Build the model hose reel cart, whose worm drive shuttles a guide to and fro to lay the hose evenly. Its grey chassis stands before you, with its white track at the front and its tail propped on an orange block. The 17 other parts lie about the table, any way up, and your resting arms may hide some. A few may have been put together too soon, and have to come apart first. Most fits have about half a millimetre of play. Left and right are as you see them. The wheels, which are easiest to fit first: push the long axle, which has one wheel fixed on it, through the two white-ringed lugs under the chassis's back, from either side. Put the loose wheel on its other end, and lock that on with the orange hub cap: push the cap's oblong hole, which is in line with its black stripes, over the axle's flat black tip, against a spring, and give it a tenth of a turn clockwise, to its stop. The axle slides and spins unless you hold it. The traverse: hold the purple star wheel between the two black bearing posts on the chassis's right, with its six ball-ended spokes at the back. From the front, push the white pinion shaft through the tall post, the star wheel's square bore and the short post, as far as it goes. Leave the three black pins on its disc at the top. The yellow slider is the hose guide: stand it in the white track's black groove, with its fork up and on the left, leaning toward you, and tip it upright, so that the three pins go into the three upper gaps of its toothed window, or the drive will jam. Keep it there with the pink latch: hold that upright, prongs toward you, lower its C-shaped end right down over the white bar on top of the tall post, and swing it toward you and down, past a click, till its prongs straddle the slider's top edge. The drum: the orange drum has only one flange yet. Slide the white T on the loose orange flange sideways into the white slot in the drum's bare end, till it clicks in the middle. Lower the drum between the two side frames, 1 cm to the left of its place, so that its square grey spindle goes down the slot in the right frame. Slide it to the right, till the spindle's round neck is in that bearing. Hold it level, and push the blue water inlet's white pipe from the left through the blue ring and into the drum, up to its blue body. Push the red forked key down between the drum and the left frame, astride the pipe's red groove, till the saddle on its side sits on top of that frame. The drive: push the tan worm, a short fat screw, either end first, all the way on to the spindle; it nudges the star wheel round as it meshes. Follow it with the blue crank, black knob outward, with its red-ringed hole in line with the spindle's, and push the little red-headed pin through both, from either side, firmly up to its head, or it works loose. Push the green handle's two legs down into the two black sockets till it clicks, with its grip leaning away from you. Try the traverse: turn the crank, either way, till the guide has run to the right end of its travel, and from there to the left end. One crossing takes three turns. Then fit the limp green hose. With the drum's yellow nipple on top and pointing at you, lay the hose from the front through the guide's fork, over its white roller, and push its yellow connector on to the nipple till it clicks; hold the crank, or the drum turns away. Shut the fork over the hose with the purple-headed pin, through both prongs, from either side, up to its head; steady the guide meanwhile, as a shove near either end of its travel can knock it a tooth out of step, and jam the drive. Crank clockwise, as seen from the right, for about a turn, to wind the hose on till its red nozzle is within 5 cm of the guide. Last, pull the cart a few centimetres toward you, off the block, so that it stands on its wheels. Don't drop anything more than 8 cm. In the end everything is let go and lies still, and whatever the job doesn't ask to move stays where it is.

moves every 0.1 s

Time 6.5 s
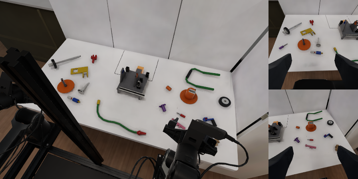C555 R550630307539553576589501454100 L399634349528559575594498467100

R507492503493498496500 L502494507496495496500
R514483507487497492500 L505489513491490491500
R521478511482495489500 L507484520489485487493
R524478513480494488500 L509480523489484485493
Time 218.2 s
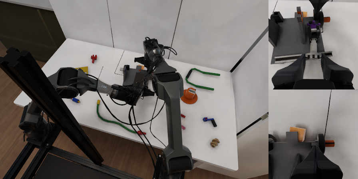C555 R522676417504596526599500483000 L510679381521570568596499472035

R500502500
R500502500
R500502500
R500502500
R500502500
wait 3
R499499500500500500530
R497497500501500500530
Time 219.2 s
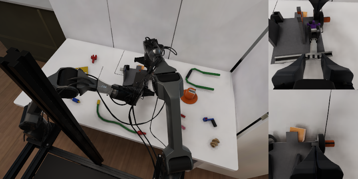C555 R522676417504596526598500483001 L510679381521570568596499472035

R498497500501500500528
R498497500500500500528
R499500500500500500528
R500503499499500500528
R500503500499500500528
R499504499499499500528
R499506499499499500528
R500505500499499500528
R500505499499499500528
R499505499499499500528
R499505499499499500528
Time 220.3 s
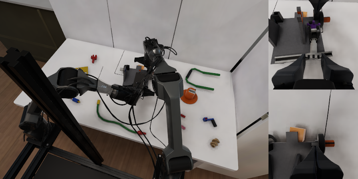C555 R522676417504596526598500482001 L510679381521570568596499472035

R499505499499499500496
R500505499
R499505500
R499505499
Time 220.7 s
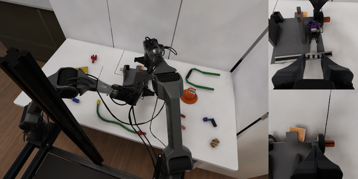C555 R522676417505596526598500482000 L510678381521570568596499472035

R499505499
R499506499
R499505499
R499505499
R499505499
R499505499
R499505499
R499505499
R499505499
R499505499 L501500499500498500490
R499505499 L502500497500495500490
R499505499 L502500497501493500490
R499505499 L502501497502492501490
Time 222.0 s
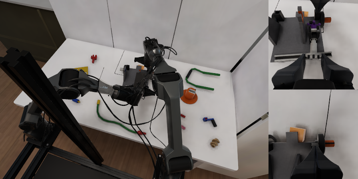C555 R522676417505596526598500482000 L510678381518570569597499476035

R499505499 L501501497502492501490
R499505499 L502501497501492501490
R499505499 L501501497501495500490
R499505499 L500501498
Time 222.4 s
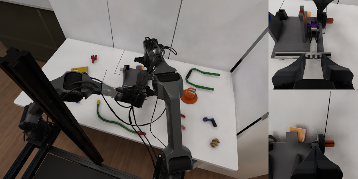C555 R522676417505596526598500482000 L511678380513569571599499483035

R499505499 L500501498
R499505499
R499505499
R499505499
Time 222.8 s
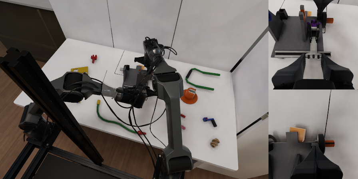C555 R522676417505596526598500482000 L510678380512569571599499484035

R499505499
R499505499
R500505499
R499505499
R499505499 L500501501
R499505499 L499502502
R499505499 L499502501
R500505499 L499502501
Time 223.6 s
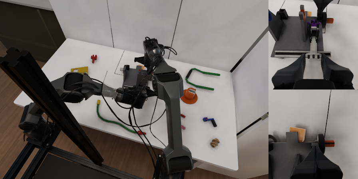C555 R522676417505596526598500482000 L511679380512569572599499484035

R499505499 L499502504500500501490
R499505499 L500502507
R499505499 L499502509
R499505499 L499501511
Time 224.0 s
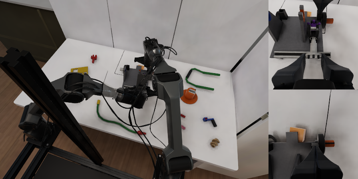C555 R522676417505596526598500482000 L511679381512569572599499484035

R499505499 L499501513
R499505499 L499501511
R499505499 L500501512
R499505499 L500501513
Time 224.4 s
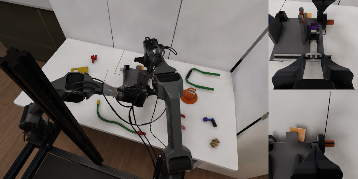C555 R522676417505596526598500482000 L511679382512569572599500484035

R499505499 L500501512
R499505498 L500500509
R499505498 L499501508
R499506498 L499501507
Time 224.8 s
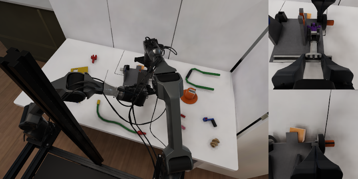C555 R522676417504596527598500482000 L511679383512568572599500484035

R499505498 L499500507
R499505498 L499501507
R499505498 L499501506
R499505498 L500500500
R499505498 L500500500
R499505498
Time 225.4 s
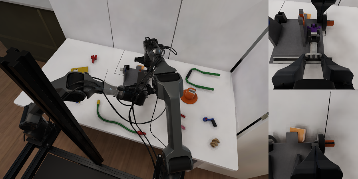C555 R522676417504596527598500482000 L511679384512569572599500484035

R499505498
R499505498
R499505498 L501500499500500499514
R499505498 L501500499500500499507
R499505498 L501500499500500499505
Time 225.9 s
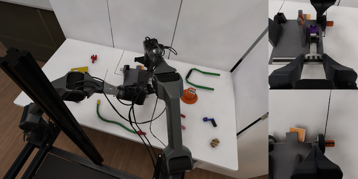C555 R522676417504596527598500482000 L512679385512569572599499484043

R499505498 L499501498
R499505498 L499501497
R499505498 L499501497
R499505498 L499501497
R499505498 L498491485
R499505498 L496480473
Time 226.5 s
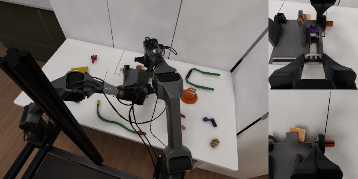C555 R522676417504596527598500482000 L512678383513568572599499483042

R499505498 L493478468498501502500
R499505498 L490480468495501503500
R499505498 L485499476489503506500
R499505498 L482515481483505508500
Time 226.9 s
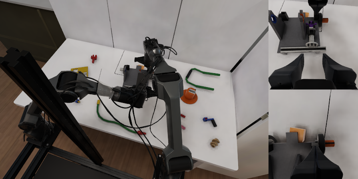C555 R522676417504596527598500482000 L510672373514573567598500480042

R499505498 L482525482479508508500
R499505498 L485527481477510507500
R499505498 L488523479477511504500
R499505498 L490520477477511502500
